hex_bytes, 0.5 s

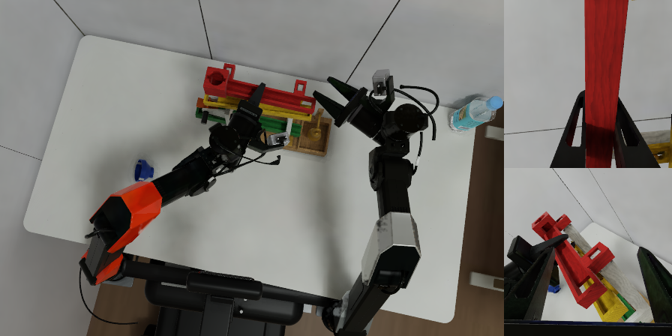R 158 750 302, -78 2 62, 52 57 63, 71. L 21 776 315, 44 5 90, -10 99 0, 19. Camera 1047, 1 98 18, 100 -1 0

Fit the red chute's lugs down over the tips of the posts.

8008008008008008003BF82A81F7DC80C7F781CFFF
